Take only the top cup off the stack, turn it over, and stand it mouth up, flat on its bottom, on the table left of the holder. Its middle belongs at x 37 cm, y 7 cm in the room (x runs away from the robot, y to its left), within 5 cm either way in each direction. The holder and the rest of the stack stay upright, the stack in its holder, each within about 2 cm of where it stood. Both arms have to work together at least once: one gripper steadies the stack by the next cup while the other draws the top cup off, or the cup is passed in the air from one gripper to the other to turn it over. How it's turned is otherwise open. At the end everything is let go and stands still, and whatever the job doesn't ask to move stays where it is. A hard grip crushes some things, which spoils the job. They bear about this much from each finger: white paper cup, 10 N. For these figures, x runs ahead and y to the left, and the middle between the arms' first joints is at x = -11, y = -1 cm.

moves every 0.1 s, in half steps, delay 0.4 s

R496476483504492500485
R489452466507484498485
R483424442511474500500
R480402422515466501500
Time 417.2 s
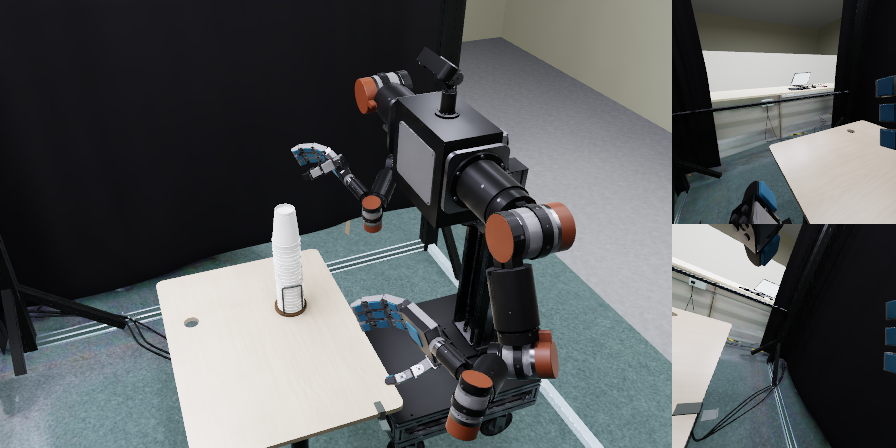C534 R471793757414537466523470407141e557796775 L527787522412533465454466582145e603788522

R480402411515460501500e476504508
R482408406515458499500
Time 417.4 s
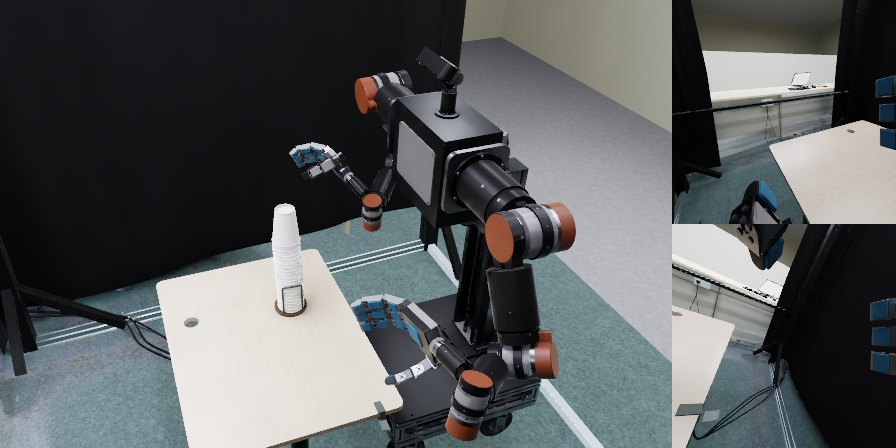C534 R470788753416540462529473408123e556796777 L527787522412533465454466582145e603788522

R484416400517458500500
R484422394519456501500
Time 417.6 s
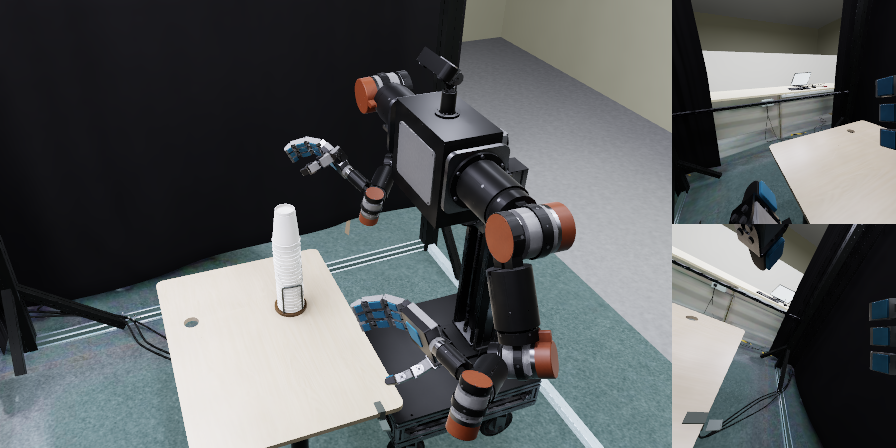C534 R468780747421542456537477410123e554796778 L527787522412533465454466582145e603788522

R487434391519454501500
R489442387517452500500
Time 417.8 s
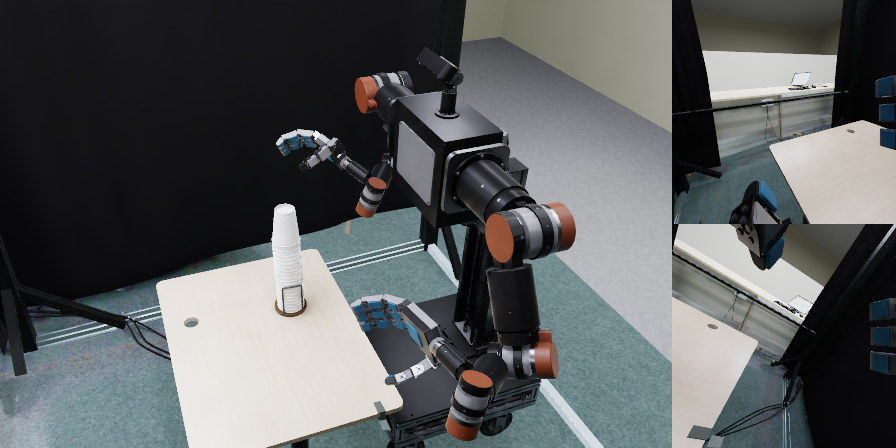C534 R465767734431547445555484418124e550797778 L527787522412533465454466582145e603788522

R491456388520452499500
R494464389520452499500
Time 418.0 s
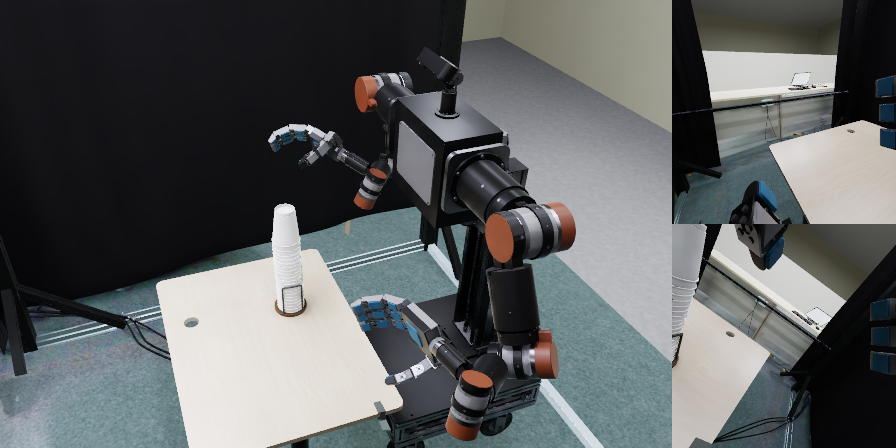C534 R464761725439551439565489425124e547797778 L527787522412533465454466582145e603788522

R495476394520452499500
R496482396519452501500e424490480
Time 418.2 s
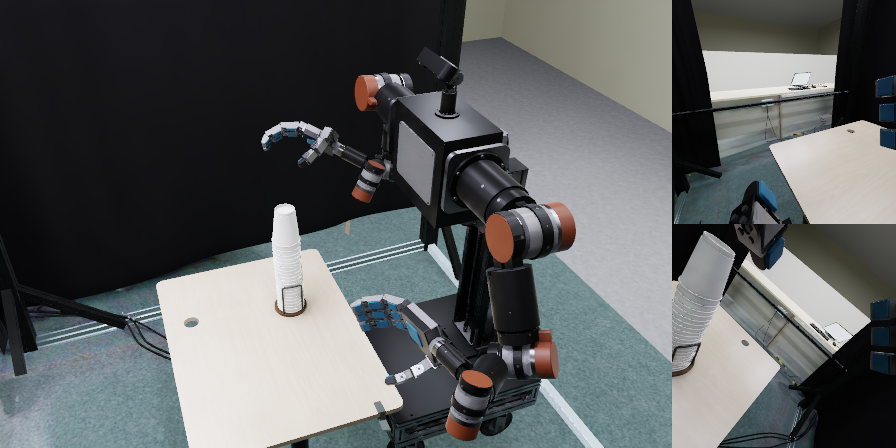C534 R462753709454558432581495441124e541798775 L527787522412533465454466582145e603788522

R496490401520454499500
R499494406520454499500
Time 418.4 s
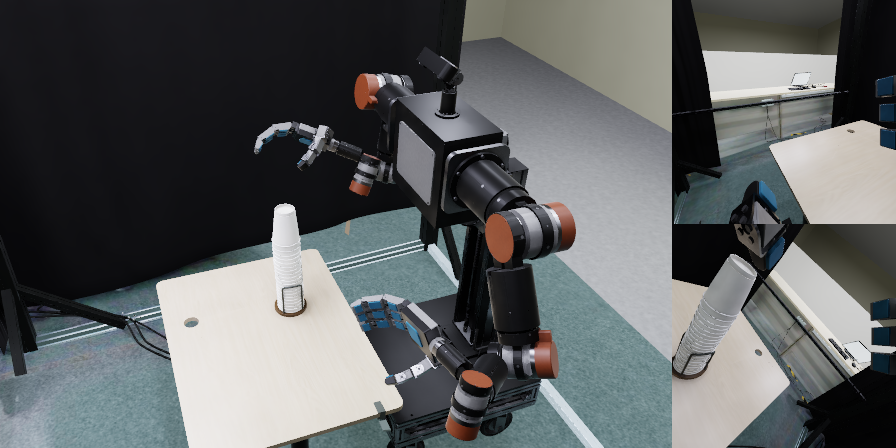C534 R461750696468564430591498458124e534797773 L527787522412533465454466582145e603788522

R500502413520452499500
R503508418519452501500
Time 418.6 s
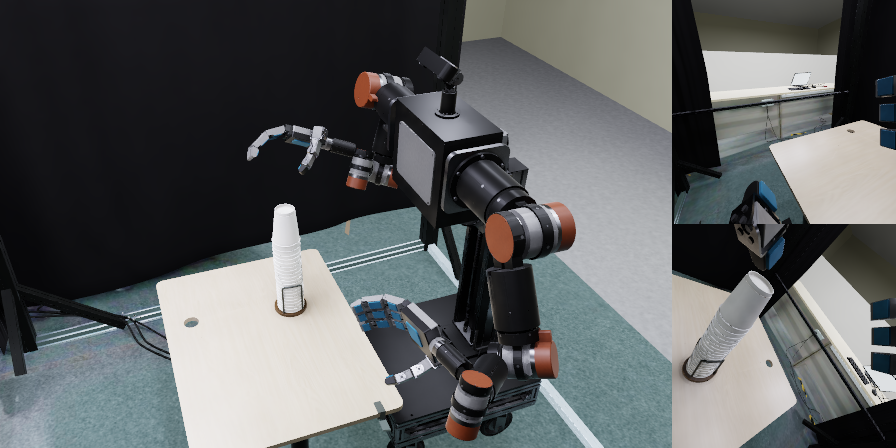C534 R461748684482570431597501476124e527796770 L527787522412533465454466582145e603788522

R502510437513470500500
R500510455506488500500
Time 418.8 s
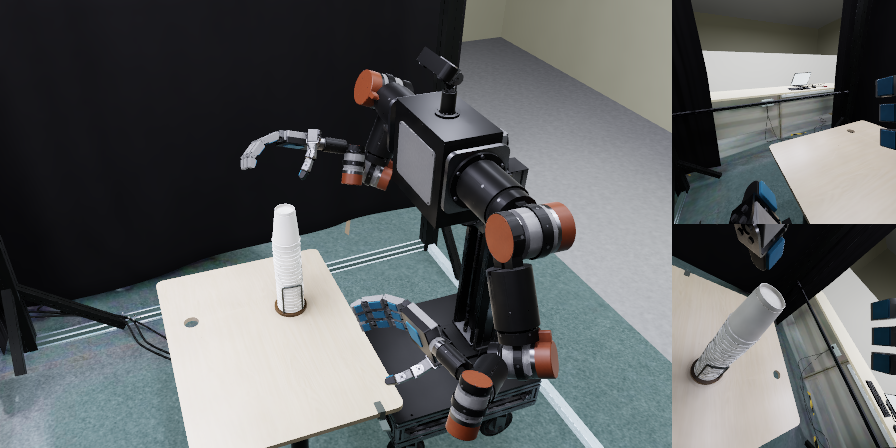C534 R461748673496576435600501494125e518794769 L527787522412533465454466582145e603788522

R501506475
R500502496
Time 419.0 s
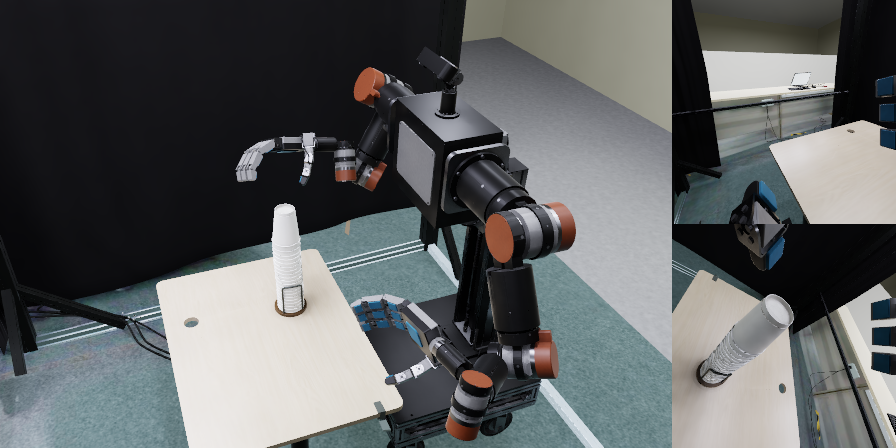C534 R462750663508580441599500514125e509791768 L527787522412533465454466582145e603788522

hold
hold
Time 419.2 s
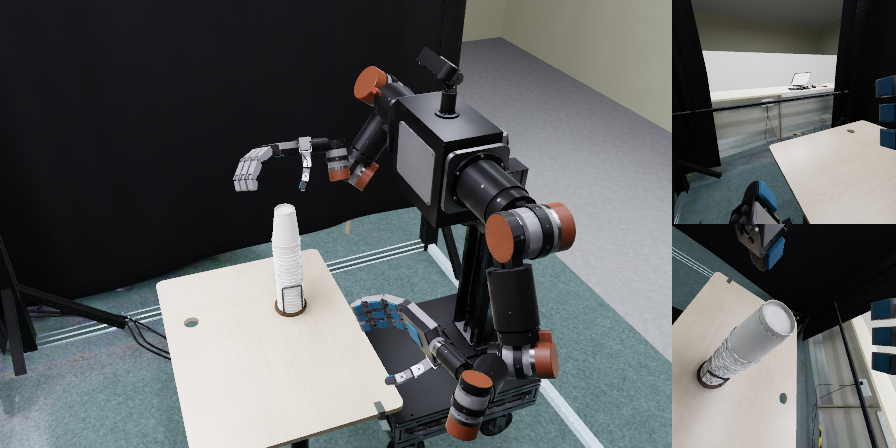C534 R462750659511582443598500518125e505789767 L527787522412533465454466582145e603788522

R504518501
R508536501
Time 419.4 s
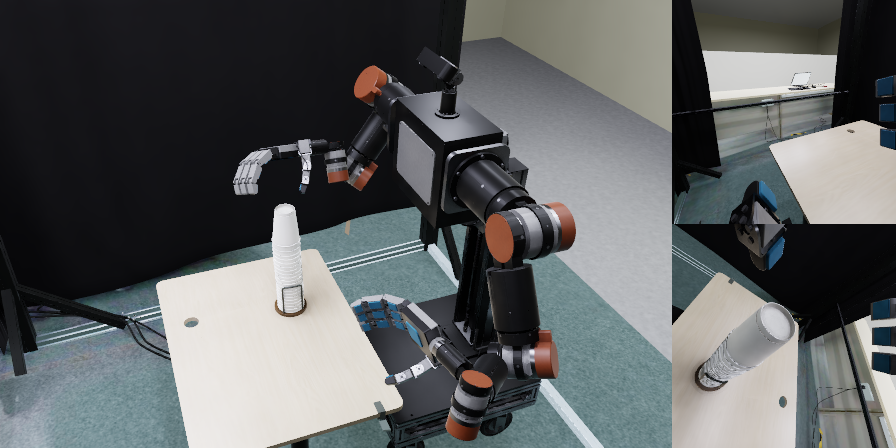C534 R462751657511582444598500519125e504788766 L527787522412533465454466582145e603788522

R504554501
R499566502
R497566503500500500483
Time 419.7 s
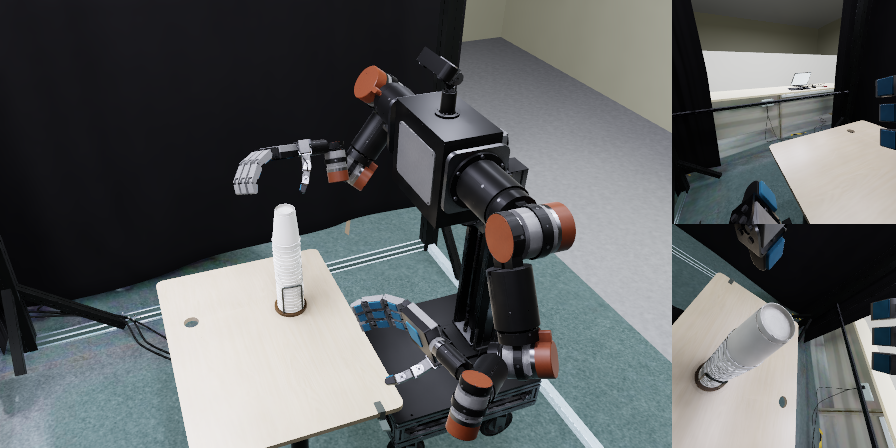C534 R462751657511582444598500520125e505789766 L527787522412533465454466582145e603788522

R497562503502500501483
R495548502503502499480
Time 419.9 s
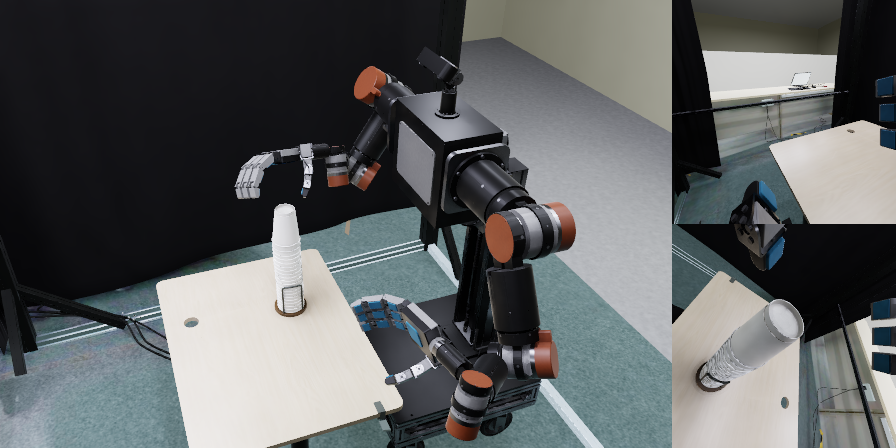C534 R463757657511582443598500520125e509791769 L527787522412533465454466582145e603788522

R495532502502502501478
R495518502500500500482
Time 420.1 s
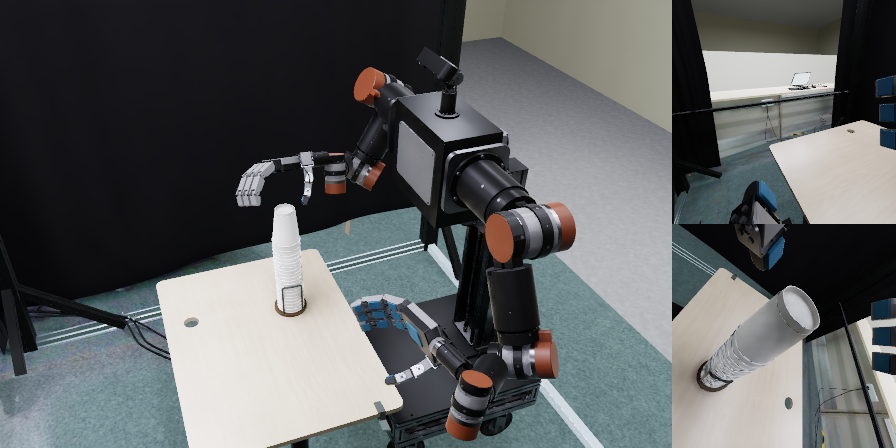C534 R463763657511581443598500520116e512792771 L527787522412533465454466582145e603788522

R497508503500500500482
R499504502500500500490
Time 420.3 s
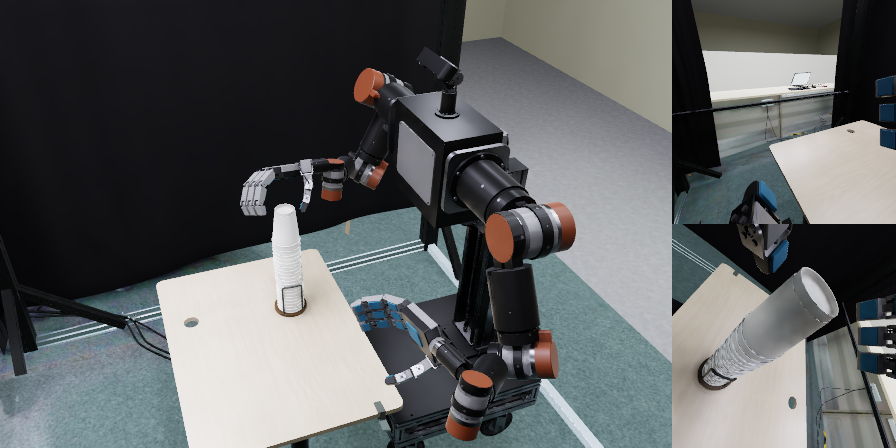C534 R463769657511582443598500520095e515794773 L527787522412533465454466582145e603788522

R500502500500500500491
hold
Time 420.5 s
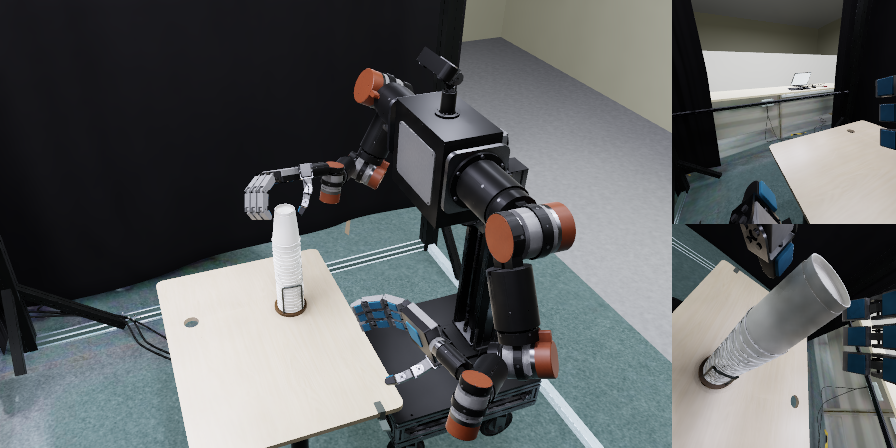C534 R462772657511582444598500520074e516794774 L527787522412533465454466582145e603788522

hold
hold
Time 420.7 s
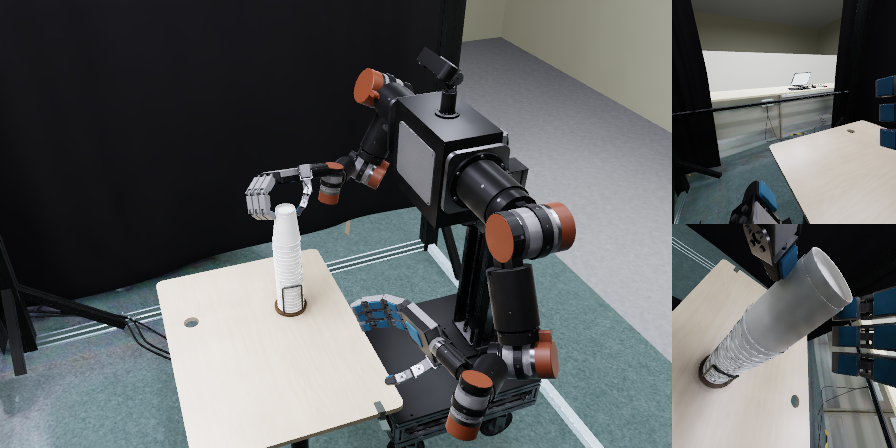C534 R462772658511582444598500520059e516794774 L527787522412533465454466582145e603788522

hold
R500484500 L484490520502502505500
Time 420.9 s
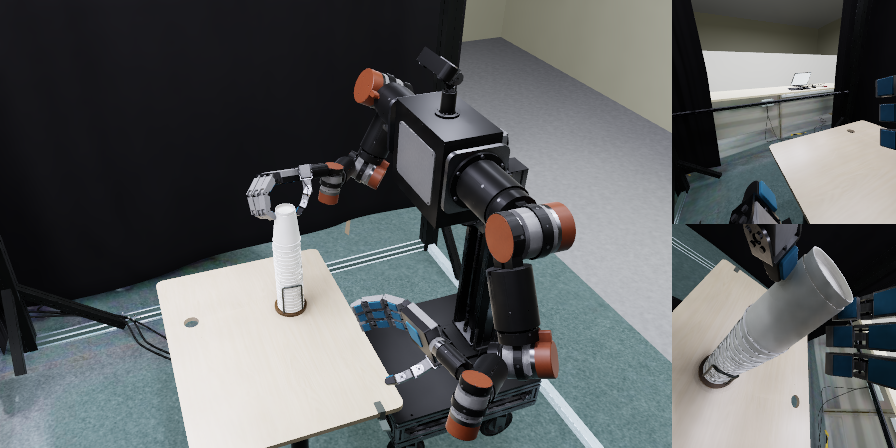C534 R462772658511582444598500520052e516794774 L527787522412533465454466582145e603788522

R500468500 L470480540505506508500
R501434498 L453466568508510514500e488504515
